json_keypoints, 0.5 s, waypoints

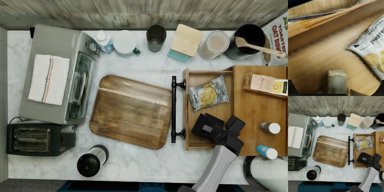R 408 -267 58, 27 25 -93, 89 -43 14, 56. Camera 510 38 1059, 4 1 -100, 1 -100 -1
{"arm": {"points": [376.0, -296.6, 169.6, 374.5, -250.8, 52.4, 442.1, -283.3, 63.4]}}

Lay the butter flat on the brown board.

{"arm": {"points": [381.0, -293.2, 175.1, 387.3, -250.8, 59.2, 440.6, -276.3, 68.1]}}
